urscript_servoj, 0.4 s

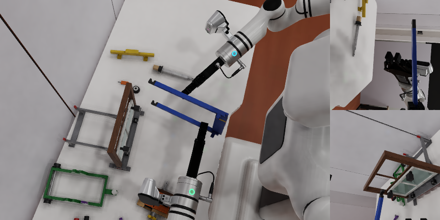R joints -17 95 64 91 -52 43 -39, 282 -104 154, 54 79 -30, 6 -39 -92, 15. L joints -39 -80 5 -75 -33 -62 75, 208 -11 198, 2 -100 -8, 5 -8 100, 6. Camera 227 260 949, 11 -36 -93, -96 -29 0
servoj([-0.2908, 1.6537, 1.1142, 1.5796, -0.8996, 0.7554, -0.6720]) # right
rq_move(192) # right
servoj([-0.6859, -1.3981, 0.0861, -1.3167, -0.5825, -1.0815, 1.3153]) # left
rq_move(231) # left

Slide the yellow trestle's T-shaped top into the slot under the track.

servoj([-0.1935, 1.4801, 1.0563, 1.6785, -1.1025, 0.5093, -0.5390]) # right
servoj([-0.7965, -1.0717, 0.0912, -1.8460, -0.6975, -0.5974, 1.3410]) # left
rq_move(255) # left
